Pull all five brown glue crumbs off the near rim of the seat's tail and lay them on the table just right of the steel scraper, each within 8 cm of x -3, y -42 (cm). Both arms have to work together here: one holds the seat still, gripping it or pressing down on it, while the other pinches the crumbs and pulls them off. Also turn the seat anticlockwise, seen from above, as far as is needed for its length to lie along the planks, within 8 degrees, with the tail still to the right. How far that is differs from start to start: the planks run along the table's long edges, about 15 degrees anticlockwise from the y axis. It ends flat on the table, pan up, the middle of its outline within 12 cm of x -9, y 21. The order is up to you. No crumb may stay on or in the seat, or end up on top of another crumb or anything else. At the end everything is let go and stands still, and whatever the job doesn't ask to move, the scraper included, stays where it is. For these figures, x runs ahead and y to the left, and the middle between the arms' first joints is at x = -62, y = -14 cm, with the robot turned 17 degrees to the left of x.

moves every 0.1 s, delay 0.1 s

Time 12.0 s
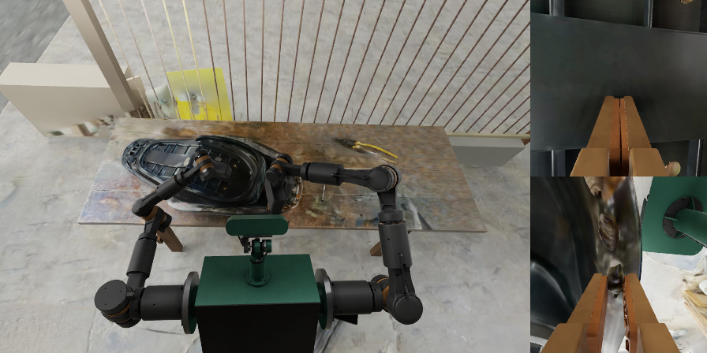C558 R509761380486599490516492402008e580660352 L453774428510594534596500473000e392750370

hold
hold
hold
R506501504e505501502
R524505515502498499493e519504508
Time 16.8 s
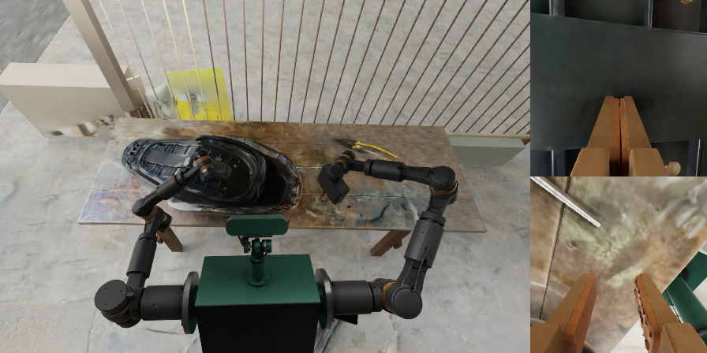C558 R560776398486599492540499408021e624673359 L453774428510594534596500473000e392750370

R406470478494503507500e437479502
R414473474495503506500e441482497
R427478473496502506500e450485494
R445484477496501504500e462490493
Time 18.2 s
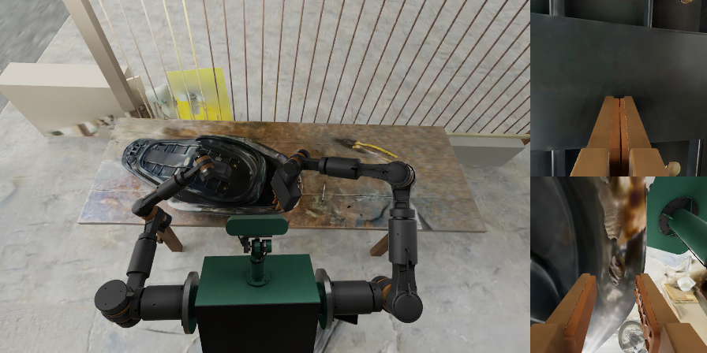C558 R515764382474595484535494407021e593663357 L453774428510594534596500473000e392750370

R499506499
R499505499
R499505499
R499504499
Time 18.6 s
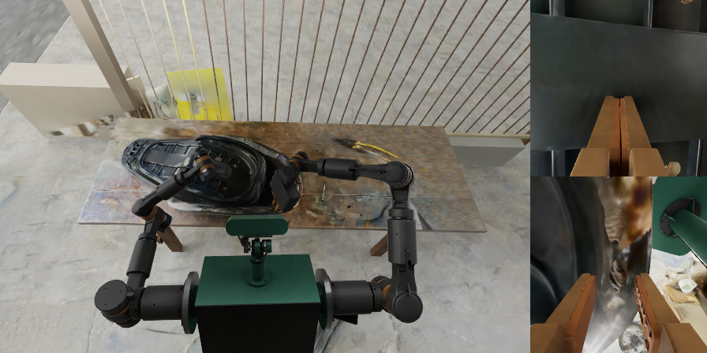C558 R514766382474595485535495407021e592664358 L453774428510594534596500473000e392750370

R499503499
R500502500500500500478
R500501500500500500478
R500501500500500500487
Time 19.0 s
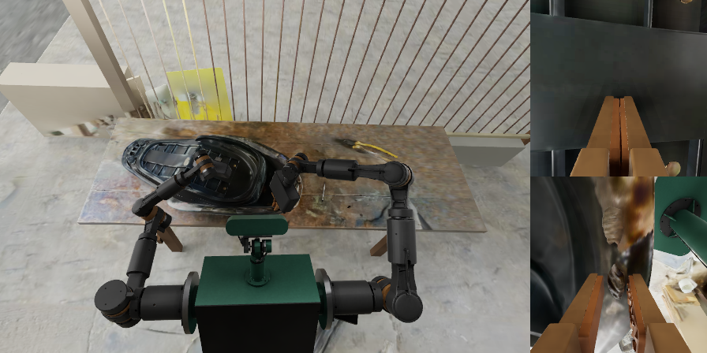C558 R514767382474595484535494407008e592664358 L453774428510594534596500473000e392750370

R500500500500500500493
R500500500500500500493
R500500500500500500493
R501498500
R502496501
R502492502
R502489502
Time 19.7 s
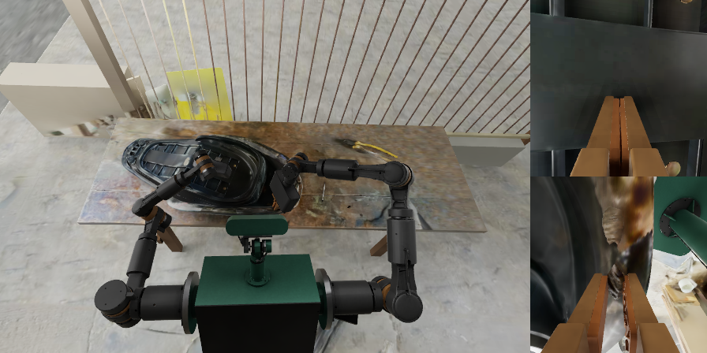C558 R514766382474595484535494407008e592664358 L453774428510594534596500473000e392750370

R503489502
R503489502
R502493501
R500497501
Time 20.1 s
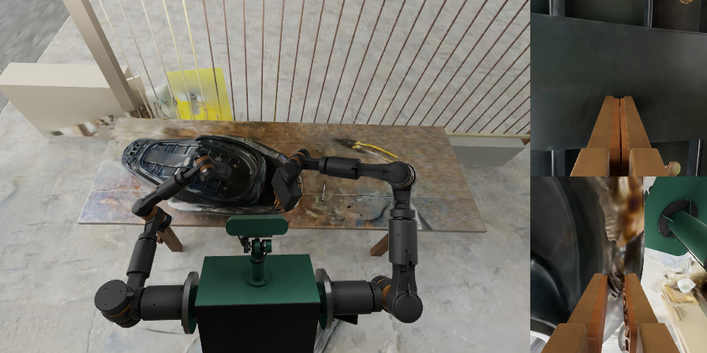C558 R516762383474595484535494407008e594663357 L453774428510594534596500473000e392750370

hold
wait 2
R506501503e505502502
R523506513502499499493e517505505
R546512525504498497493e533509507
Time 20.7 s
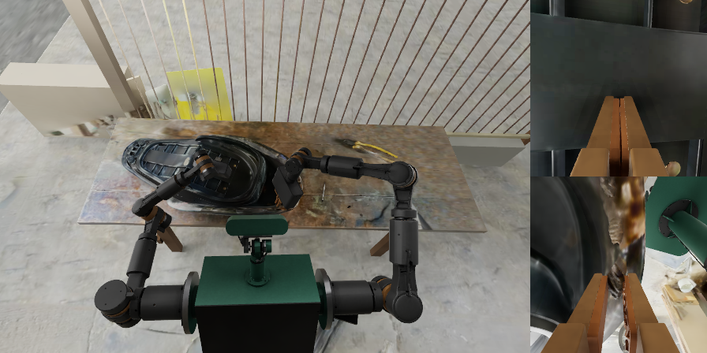C558 R518762384474596485536495407008e597663357 L453774428510594534596500473000e392750370

R567519532505498496493e547514508
R584525533505498495493e558519506
R596531530505497494493e565524502
R602535523505496493493e568527496
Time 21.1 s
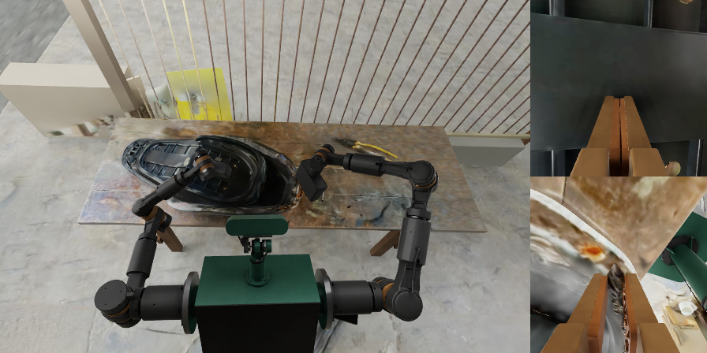C558 R548771399481598493540501408008e616669360 L453774428510594534596500473000e392750370

R603537514504496492493e567528489
R598536505504496492493e562528484
R587533498503497493493e554525480
R573528492501497494493e544521480
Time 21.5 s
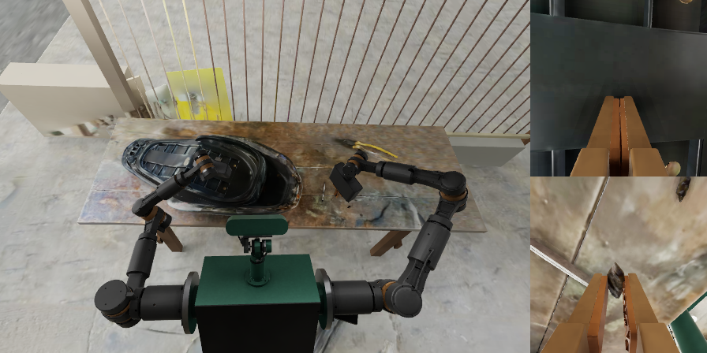C558 R590785406494600500547503412008e642680356 L453774428510594534596500473000e392750370

R555521491501498495493e532516483
R532512493e519509488
R512505497e507504495
R502501500
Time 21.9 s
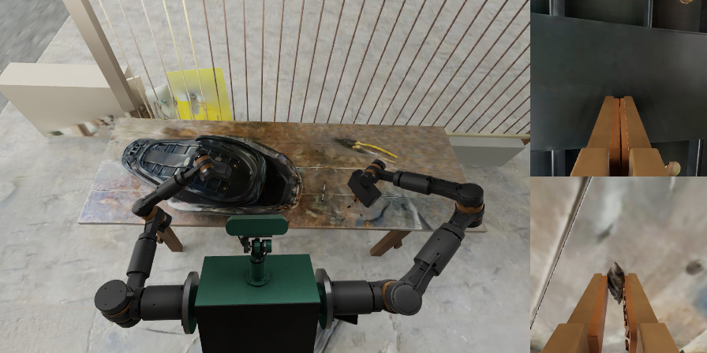C558 R609793404499600501549501413008e654686351 L453774428510594534596500473000e392750370

hold
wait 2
R500506500
R500511500
R501508499
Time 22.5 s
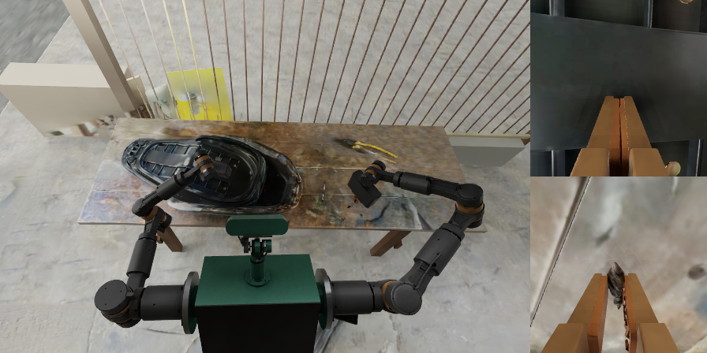C558 R609794404499600501549502413008e655687351 L453774428510594534596500473000e392750370

R501507499
R500508500
R500507500
R500504500
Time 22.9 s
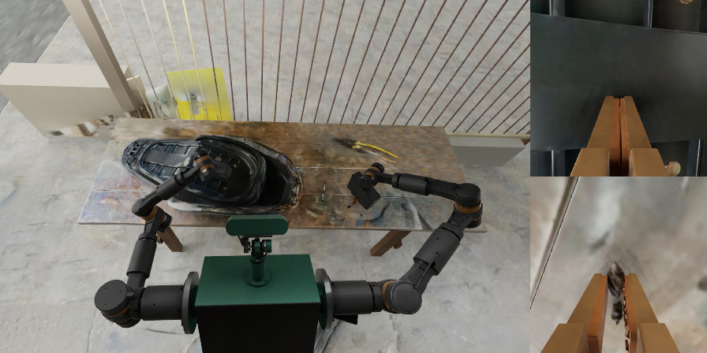C558 R610798404499600501549501413008e654688352 L453774428510594534596500473000e392750370

R500502500500499500514
R500501500500499500514
R500495500500500500509
R500488500
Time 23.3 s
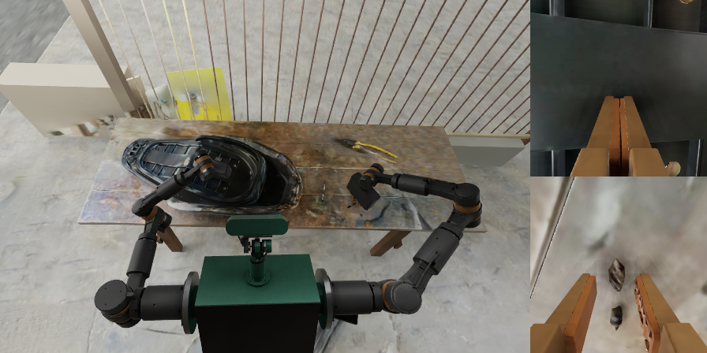C558 R610799403499600501549501413021e654689352 L453774428510594534596500473000e392750370

R500486500
R499486501
R499486500
R500486500
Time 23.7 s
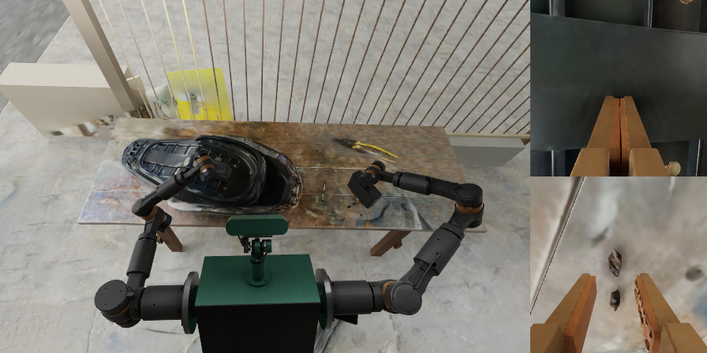C558 R610794403500600500549501413021e655687351 L453774428510594534596500473000e392750370

R500492501
R500498501
hold
hold
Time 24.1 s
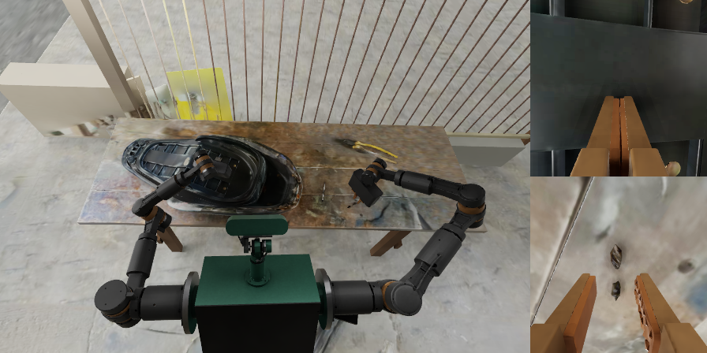C558 R610791403500600501549501413021e654685350 L453774428510594534596500473000e392750370

hold
R494498500e496498503
R479493502499500502500e488494508
R459487505497501504500e476490515
R441482505497501506500e465486520
R425477502496501507500e456481520
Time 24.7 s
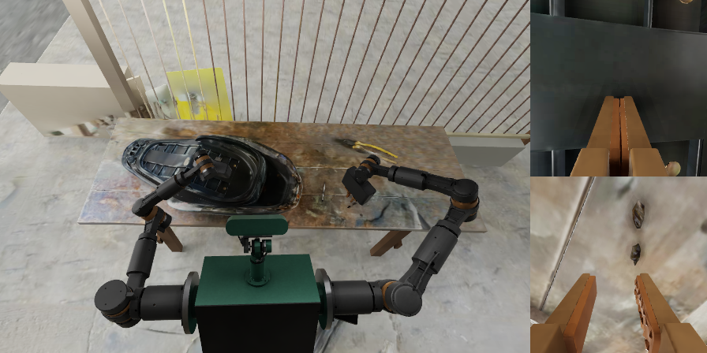C558 R597787404495600497548500412021e647682354 L453774428510594534596500473000e392750370

R414473497495501508500e448479520
R406471491495501509500e442478516
R405470484494501508500e440478511
R408472478494500507500e440480507
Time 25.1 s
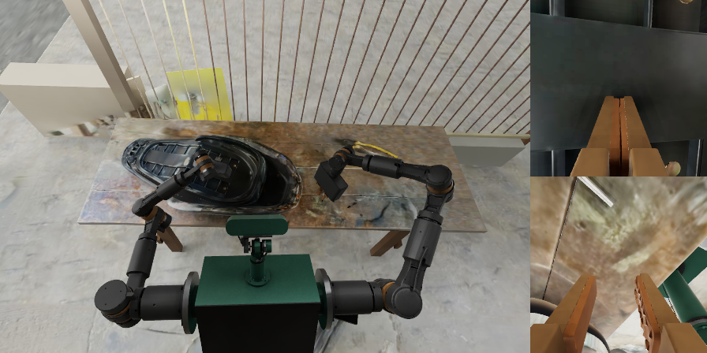C558 R555774398481597488545498411021e623673361 L453774428510594534596500473000e392750370

R415475474494500507500e445483502
R428479473495500506500e453486499
R446485478496500504500e464490497
R469492486498499502500e478495498
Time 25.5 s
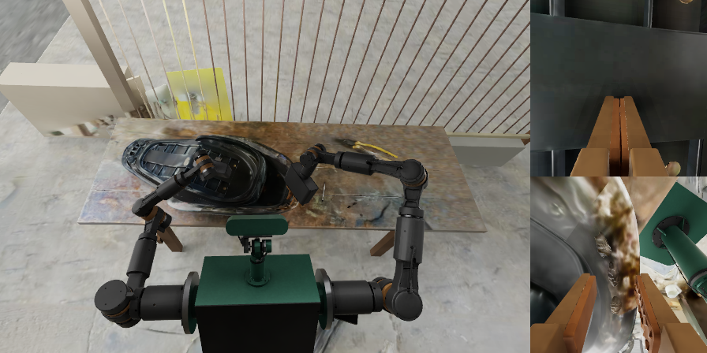C558 R528766388473594480545495411021e605668361 L453774428510594534596500473000e392750370

R489497495e492498499
R498499499
hold
hold
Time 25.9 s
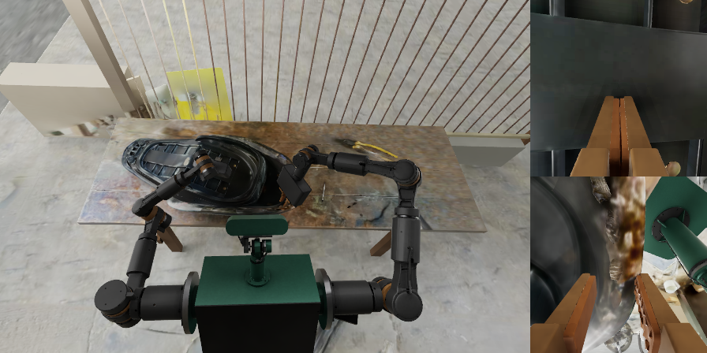C558 R523765385472594479546494412021e600667361 L453774428510594534596500473000e392750370

hold
R498504499499501500500
R496508498
R497506498
R498506498
R498507498
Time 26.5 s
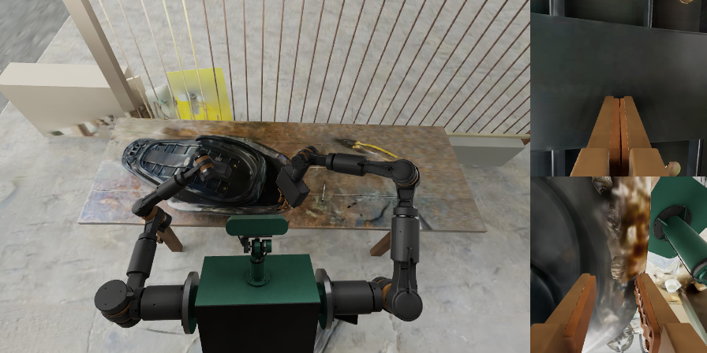C558 R521766385471594479545494411021e599667361 L453774428510594534596500473000e392750370

R499505499
R499504499
R498506499
R499505499
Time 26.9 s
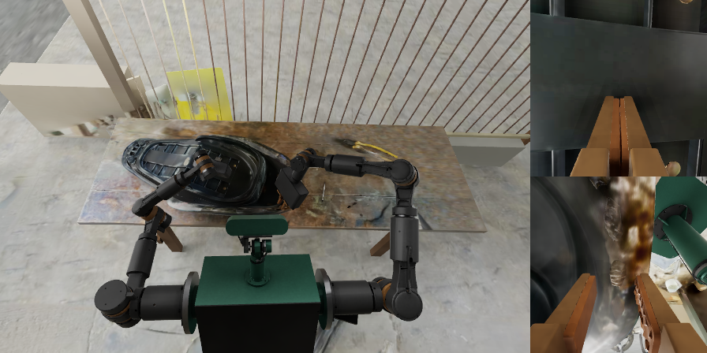C558 R520768384471593479545494411021e599668361 L453774428510594534596500473000e392750370

R499503499
R500502499499500500479
R500501500499500500479
R500500500500500500487
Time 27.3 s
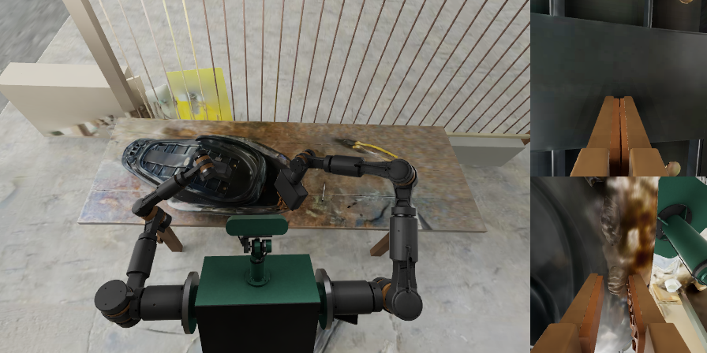C558 R520769384471593478545493411010e598668362 L453774428510594534596500473000e392750370

R500500500500500500493
R500500501500500500493
R500500500500500500493
R501498501
R502495501
R502492502
R503490502
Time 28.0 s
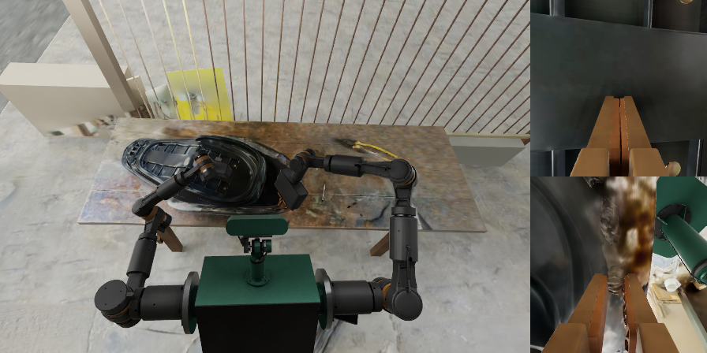C558 R521768384472593478545493411008e599668362 L453774428510594534596500473000e392750370

R503489502
R503489503
R502493502
R500498501
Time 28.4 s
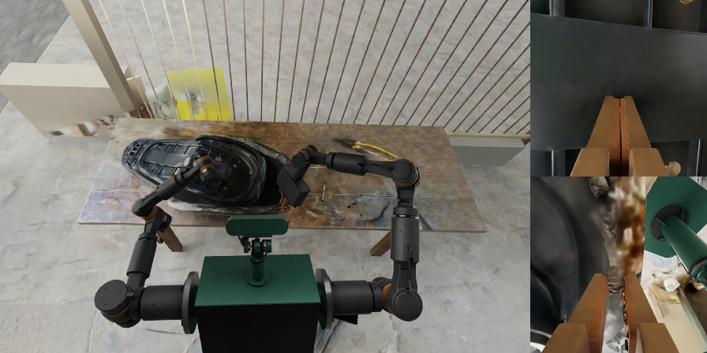C558 R522765385472593478545493411008e600667361 L453774428510594534596500473000e392750370

hold
hold
R506501503e506501501
R523506513503499499493e517504502
R546513525505500497493e532509503
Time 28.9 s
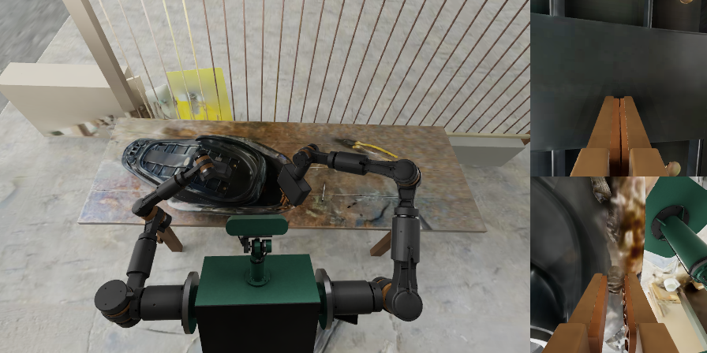C558 R526765388472594480546495411008e605668361 L453774428510594534596500473000e392750370

R567519531506500496493e545514503
R583525534507500495493e554518500
R595529531507500493493e560521495
R602532524506500492493e562524490
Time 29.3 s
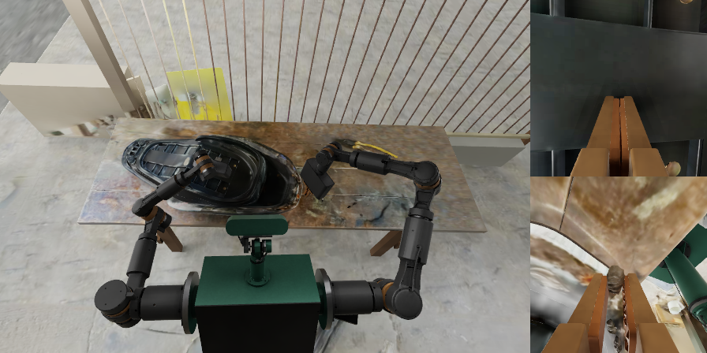C558 R559775403480598491547501412007e625675361 L453774428510594534596500473000e392750370

R604533516505500491493e561525485
R600533507505500491493e557524480
R590530499504499492493e550522477
R576524495503499492493e540518478
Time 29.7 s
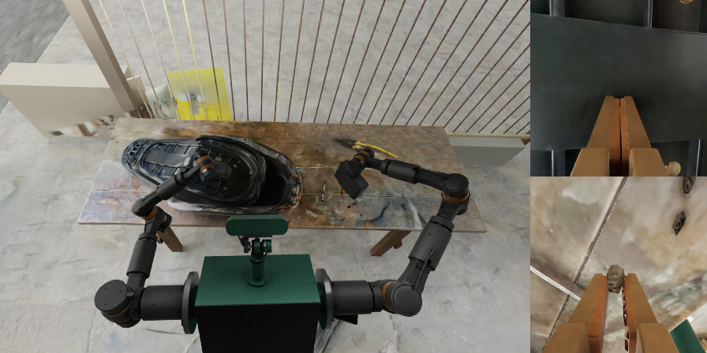C558 R601788409494600499549502413007e647684355 L453774428510594534596500473000e392750370

R557518493502500494493e529514482
R533511494500500497493e517508489
R513504497e506503496
R502501500
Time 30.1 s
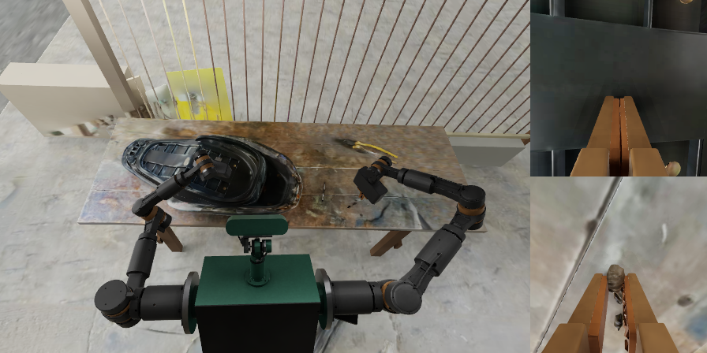C558 R616793408499600501549501413007e656688350 L453774428510594534596500473000e392750370

hold
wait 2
R500506499
R500511500
R500508500
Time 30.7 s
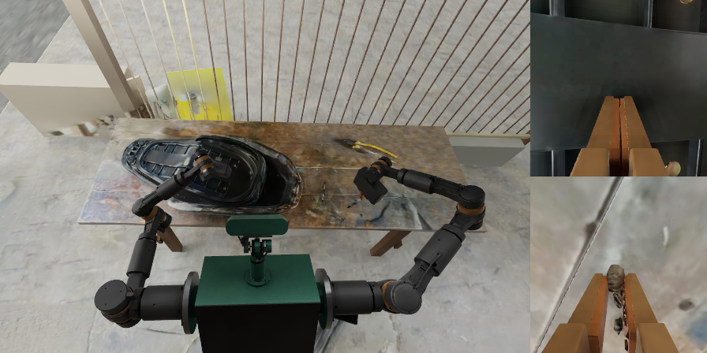C558 R617795408499600501549501413007e656689350 L453774428510594534596500473000e392750370

R500507499
R500509500
R500507500
R500504499
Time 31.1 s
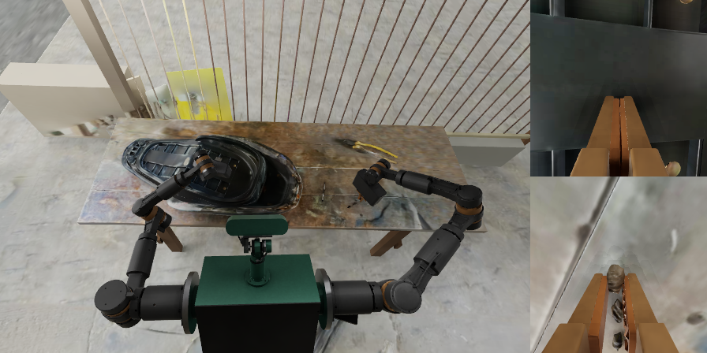C558 R617798408499600501549501413007e656690351 L453774428510594534596500473000e392750370

R500502500500500500515
R500501500500500500515
R500495500500500500510
R500489500
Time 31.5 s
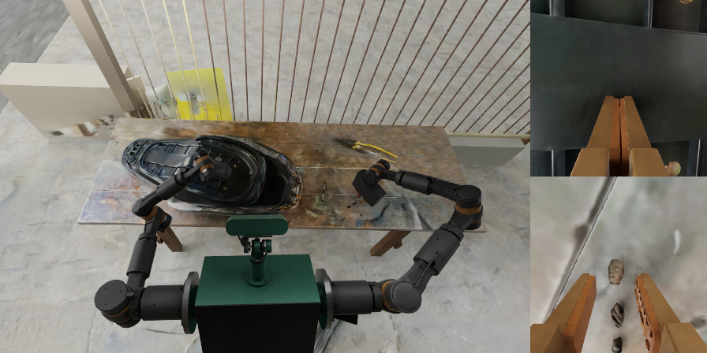C558 R617798407500600500549500413022e656690351 L453774428510594534596500473000e392750370

R501486500
R500485501
R500486501
R500486500
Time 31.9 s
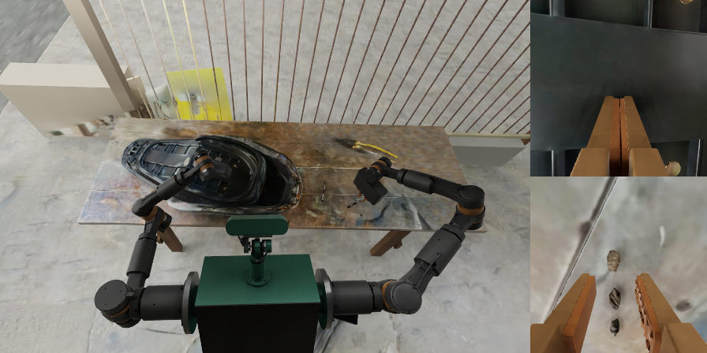C558 R617793407500600500549500413022e657688350 L453774428510594534596500473000e392750370

R500492500
R499498501
hold
hold
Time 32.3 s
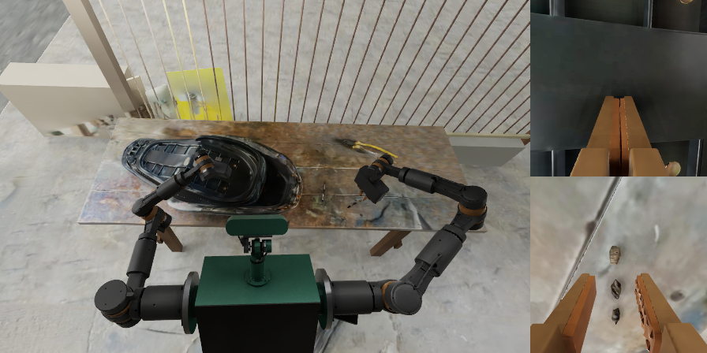C558 R617790407500600500549500413022e656687350 L453774428510594534596500473000e392750370

R495498501e498499502
R479495502499500502500e489495508
R458490503497499505500e478491516
R439485503496499507500e467488522
R424480502495499508500e457485524
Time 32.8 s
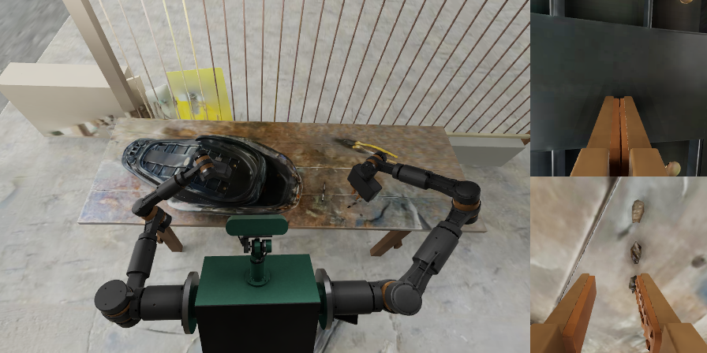C558 R604788407494600497549500413022e650685353 L453774428510594534596500473000e392750370

R412476497494498508500e448483525
R404475490493497509500e443482522
R402474483493497509500e440482517
R406474478493497508500e441484512
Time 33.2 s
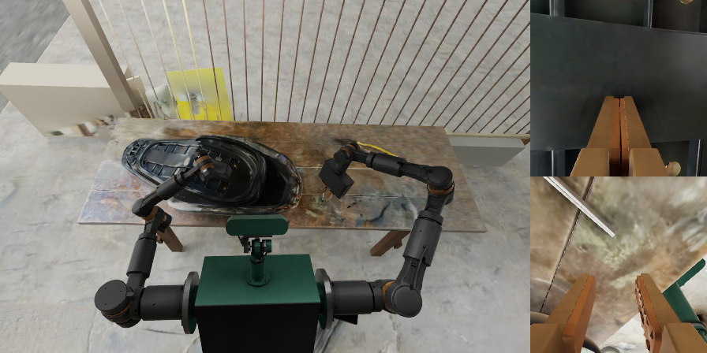C558 R561776402480597484552497414022e626677362 L453774428510594534596500473000e392750370

R415477474493497507500e445486508
R428481474494497506500e452489504
R445485478495497504500e463492501
R468491486497498503500e478496500
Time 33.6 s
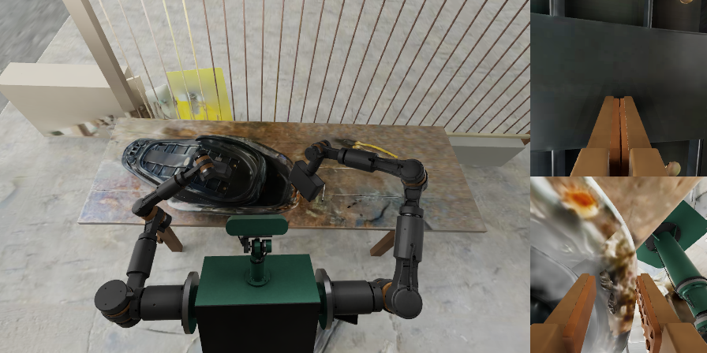C558 R534769392473593475555494417022e608672364 L453774428510594534596500473000e392750370

R488497495e492498500
R498499500
hold
hold
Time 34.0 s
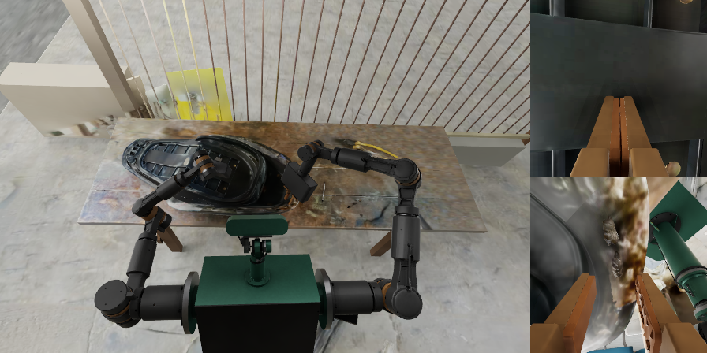C558 R528767389471592473556493417022e603672364 L453774428510594534596500473000e392750370

hold
R499505498500500499500
R499510498
R498511497
R498509497
R498508497
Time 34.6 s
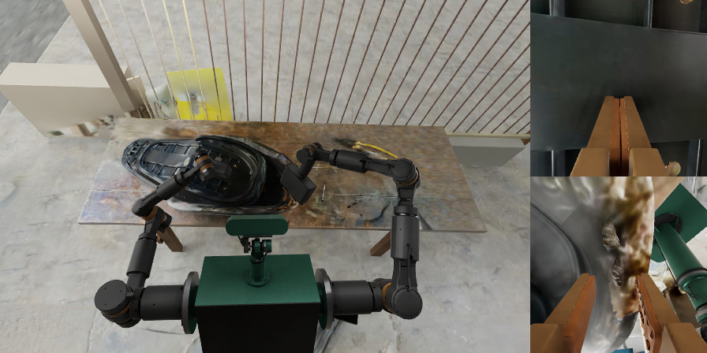C558 R527770388471592473556494417022e603672365 L453774428510594534596500473000e392750370

R498507498
R498505499
R499503499
R499502499500500499478
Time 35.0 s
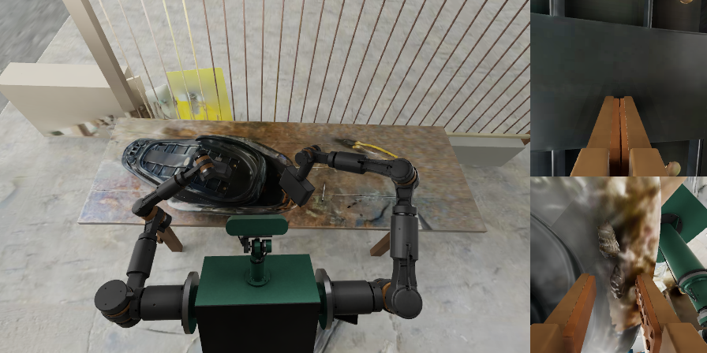C558 R526772388471592473556494417022e602673365 L453774428510594534596500473000e392750370

R500501500501500499478
R500500500500500500487
R502501501500500500494
R501499499500500500494
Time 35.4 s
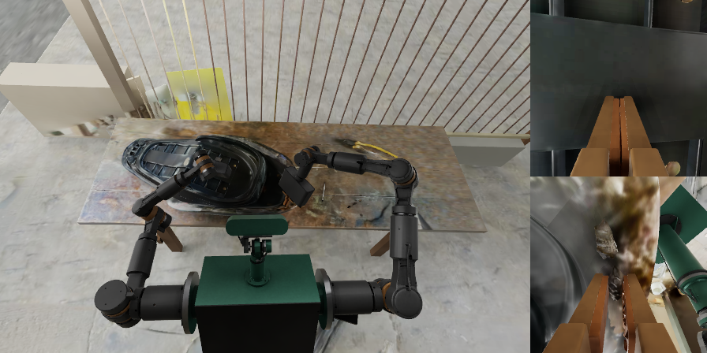C558 R526772387472592473556493418007e601673365 L453774428510594534596500473000e392750370

R500499500500500500494
R501498501
R501496501
R502492502
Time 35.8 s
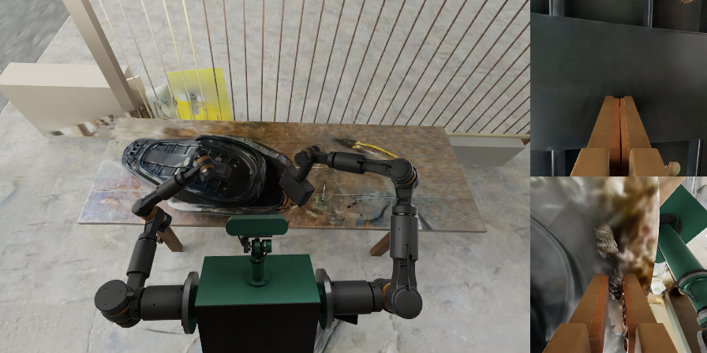C558 R526772387472592473556493418007e602673365 L453774428510594534596500473000e392750370

R503489502
R502489502
R502489502
R502488502
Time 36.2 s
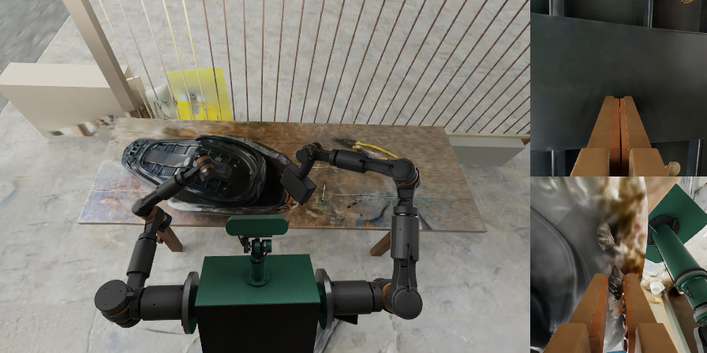C558 R528768388473592473556493418007e603671364 L453774428510594534596500473000e392750370

R502488503
R501493502
R500498501
hold
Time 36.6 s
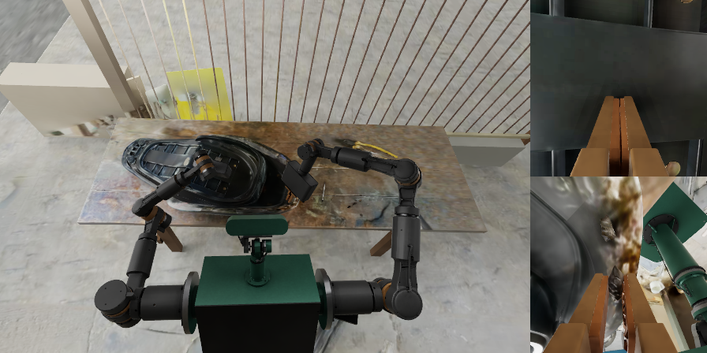C558 R529765389473592473556493418007e604670363 L453774428510594534596500473000e392750370

hold
R505502503501500499494e503500500
R520508510503501498494e513503501
R539515519504502496494e525508502
R557521526505503495494e536512502
